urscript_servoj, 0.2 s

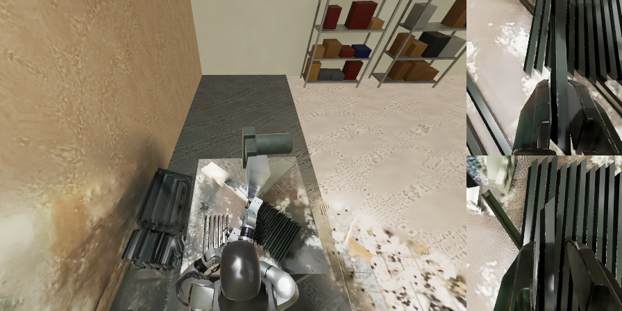R joints -97 37 -79 16 -39 58 -33, 380 -89 83, 47 -35 -81, -58 -81 1, 23. L joints -32 36 -36 -35 -63 53 38, 264 1 62, 65 -48 -59, -59 -80 0, 12. Camera -53 14 1055, 66 1 -75, -1 -100 -3
servoj([-1.6966, 0.6403, -1.3735, 0.2757, -0.6752, 1.0107, -0.5842]) # right
rq_move(182) # right
servoj([-0.5539, 0.6228, -0.6300, -0.6101, -1.0961, 0.9310, 0.6603]) # left
rq_move(217) # left

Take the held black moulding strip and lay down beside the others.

servoj([-1.6044, 0.6164, -1.2277, 0.0234, -0.8558, 1.2393, -0.3080]) # right
rq_move(180) # right
servoj([-0.4556, 0.7065, -0.5969, -0.6602, -1.0721, 0.8734, 0.6366]) # left
rq_move(253) # left
